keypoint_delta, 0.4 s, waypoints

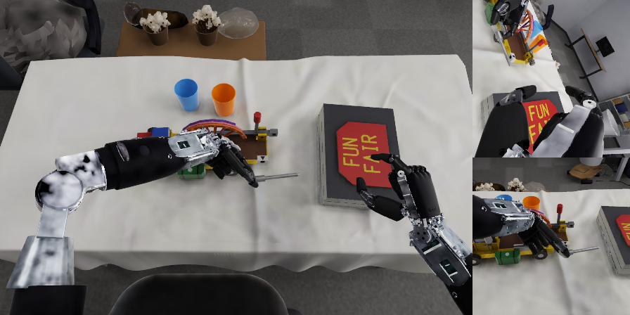R 255 566 234, -59 30 75, 34 -75 56, 43, tips 28 8 145, 17 73 142, 2 26 75, -14 30 76, -32 34 79. L 36 681 261, 71 53 -48, -9 73 68, 59, tips -16 7 143, -6 88 138, 6 33 70, 22 35 69, 39 39 69. Camera 772, 0 91 42, 100 0 0

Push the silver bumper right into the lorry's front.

R495490521506509497498521495t500501500i500498500m500500500 L488479504504469470496536531t500499500i500501500
